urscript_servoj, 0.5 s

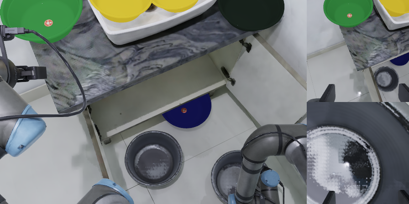R joints -94 -218 -78 27 93 49, 260 -450 -701, 2 1 -100, -80 -60 -3, 88. L joints -47 -54 -110 -85 72 40, 376 358 431, 49 -1 -87, -1 -100 1, 87. Camera -49 79 1160, 41 -3 -91, -8 -100 0
servoj([-1.6433, -3.8039, -1.3565, 0.4670, 1.6149, 0.8579]) # right
rq_move(0) # right
servoj([-0.8136, -0.9367, -1.9253, -1.4840, 1.2489, 0.7005]) # left
rq_move(1) # left

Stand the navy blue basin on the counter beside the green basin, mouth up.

servoj([-1.6518, -3.6505, -1.6228, 0.6275, 1.6571, 0.8772]) # right
rq_move(0) # left
